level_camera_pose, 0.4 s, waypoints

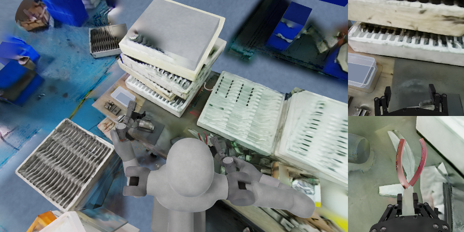R 247 1239 298, -31 74 59, 89 1 46, 19. L -242 1115 525, 25 57 78, 95 2 -32, 71. Camera 1312, 0 92 40, 100 0 0
R562810324469574559589501546019 L440779381525557578595502468071

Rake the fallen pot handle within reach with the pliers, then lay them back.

R575813319471577556589500546000
